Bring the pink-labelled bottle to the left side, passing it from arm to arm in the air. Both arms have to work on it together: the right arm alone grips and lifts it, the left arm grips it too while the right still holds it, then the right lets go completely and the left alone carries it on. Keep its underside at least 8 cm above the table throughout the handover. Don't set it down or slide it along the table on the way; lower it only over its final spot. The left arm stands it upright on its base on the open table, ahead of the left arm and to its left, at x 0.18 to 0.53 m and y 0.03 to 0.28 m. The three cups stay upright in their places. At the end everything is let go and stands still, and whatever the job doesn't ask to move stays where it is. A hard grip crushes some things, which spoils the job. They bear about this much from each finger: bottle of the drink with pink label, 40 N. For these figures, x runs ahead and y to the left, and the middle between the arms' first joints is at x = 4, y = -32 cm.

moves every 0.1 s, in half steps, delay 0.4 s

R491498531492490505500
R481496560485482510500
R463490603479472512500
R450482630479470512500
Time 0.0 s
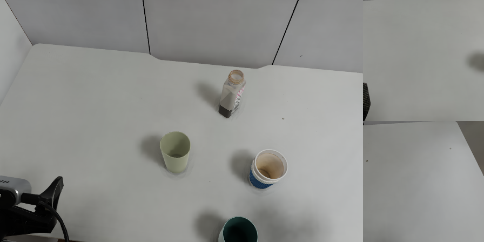C559 R596612272524552582597496474100 L439611291509553584599504487100

R436484646479470510500
R424488649481472508500
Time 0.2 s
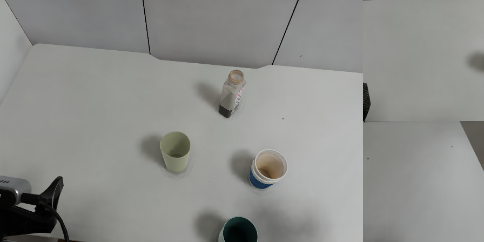C559 R596613274521555581597496477100 L439611291509553584599504487100

R417496644484478504500
R417500642488482499500
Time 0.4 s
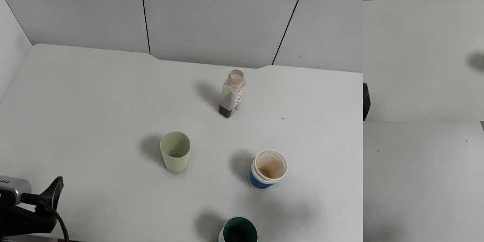C559 R593613282514562577599498484100 L439611291509553584599504487100

R410508637490484499500
R406512633492486499500
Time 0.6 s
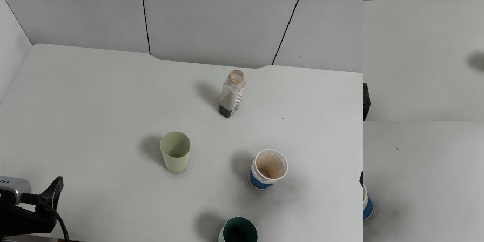C559 R587612293503568573600501495100 L439611291509553584599504487100

R402518630494486499500
R397522628496486498500
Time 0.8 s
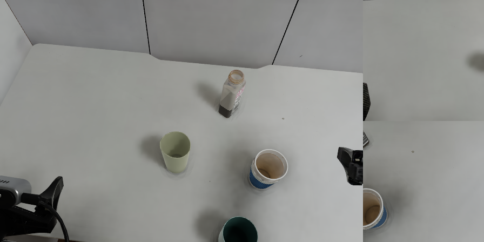C559 R581612305498573569600502501100 L439611291509553584599504487100

R395524624500488498500
R393528620502490498500
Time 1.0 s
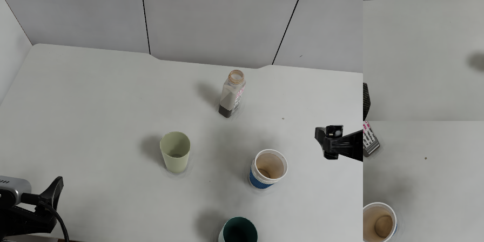C559 R574614316495576565600502505100 L439611291509553584599504487100

R399530610504490498500
R407530603504492498500
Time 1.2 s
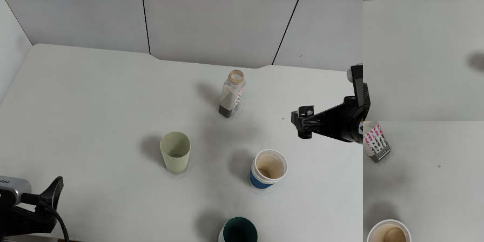C559 R566616326493579561600502509100 L439611291509553584599504487100

R423524585506492497500
R433520572506494497500
